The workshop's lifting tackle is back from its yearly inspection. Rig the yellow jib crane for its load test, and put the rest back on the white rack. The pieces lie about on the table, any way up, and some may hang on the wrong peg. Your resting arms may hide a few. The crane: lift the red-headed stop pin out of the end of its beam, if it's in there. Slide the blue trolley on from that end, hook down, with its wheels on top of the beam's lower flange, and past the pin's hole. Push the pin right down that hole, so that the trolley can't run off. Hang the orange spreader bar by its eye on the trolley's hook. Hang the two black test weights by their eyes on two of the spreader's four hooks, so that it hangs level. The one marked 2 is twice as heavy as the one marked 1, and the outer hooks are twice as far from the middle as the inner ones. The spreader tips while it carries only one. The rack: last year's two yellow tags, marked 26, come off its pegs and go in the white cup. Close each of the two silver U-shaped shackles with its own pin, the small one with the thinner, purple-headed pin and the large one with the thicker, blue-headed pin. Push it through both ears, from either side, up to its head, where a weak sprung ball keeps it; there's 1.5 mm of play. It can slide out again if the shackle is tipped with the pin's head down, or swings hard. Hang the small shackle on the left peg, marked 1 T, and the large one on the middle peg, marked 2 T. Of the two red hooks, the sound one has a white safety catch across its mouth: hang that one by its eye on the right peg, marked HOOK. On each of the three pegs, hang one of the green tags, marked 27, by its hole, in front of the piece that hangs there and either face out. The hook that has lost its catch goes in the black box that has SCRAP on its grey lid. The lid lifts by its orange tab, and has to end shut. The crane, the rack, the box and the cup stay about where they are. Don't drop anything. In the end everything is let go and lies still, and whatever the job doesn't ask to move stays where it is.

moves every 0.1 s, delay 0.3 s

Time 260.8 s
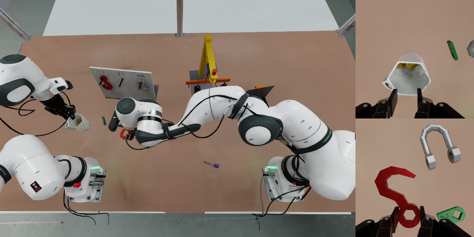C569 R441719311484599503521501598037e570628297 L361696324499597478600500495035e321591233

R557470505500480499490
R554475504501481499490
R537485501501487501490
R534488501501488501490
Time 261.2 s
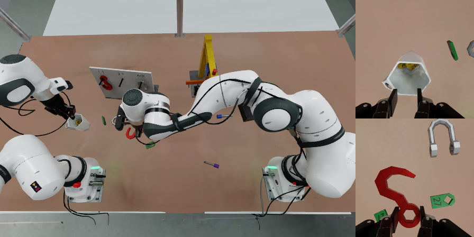C569 R455709313487599498499502600037e580614304 L361696324499597478600500495035e321591233

R533487502500487502490
R536484504500485501490
R527484506500489502490
R529483508500489502490
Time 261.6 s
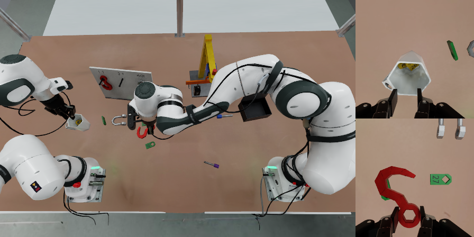C569 R469705313490599497483502599037e590603309 L361696324499597478600500495035e321591233

R531483508500488502490
R535482509500486502490
R526484509501489503490
R527483510501489503490e528476495
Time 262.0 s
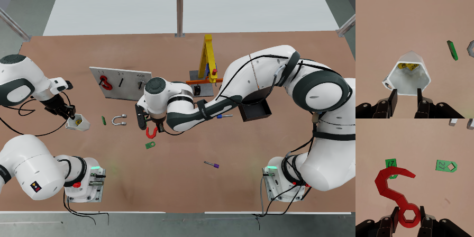C569 R479702314492600495472503596037e598597311 L361696324499597478600500495035e321591233

R529483510501488503490
R533481511501487503490
R524482511502490503490
R525482513502490504490
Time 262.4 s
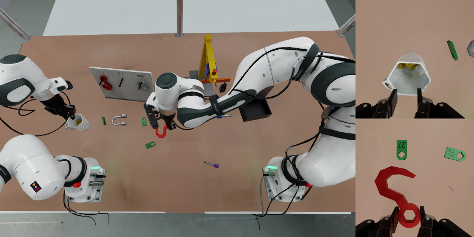C569 R492700315495600492457505590037e608591312 L361696324499597478600500495035e321591233

R526483514502489504490
R530482515502487504490
R521483514502490504490
R522483515502490504490
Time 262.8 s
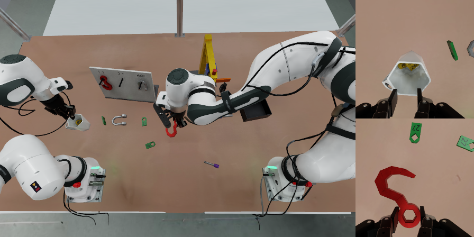C569 R502698317497600492447506584037e615586311 L361696324499597478600500495035e321591233

R524483516502489504490
R528482517502487504490
R519482516503490504490
R521483518503490504490
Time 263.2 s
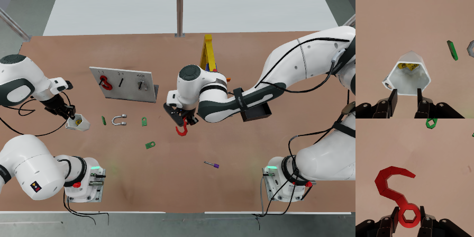C569 R514697319499600491436507577037e623582309 L361696324499597478600500495035e321591233

R522483518504489504490
R527482520504487504490e526483478
R518483519504490504490
R519484522504490504490
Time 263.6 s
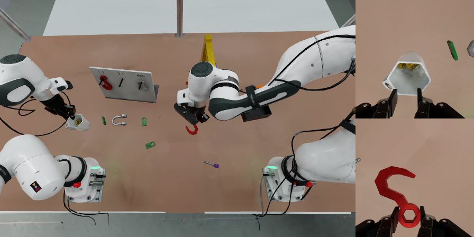C569 R526696321501599490427508568037e631578307 L361696324499597478600500495035e321591233

R520484523504489504490
R524483524504487505490
R515483523504490505490
R517484526505489505490
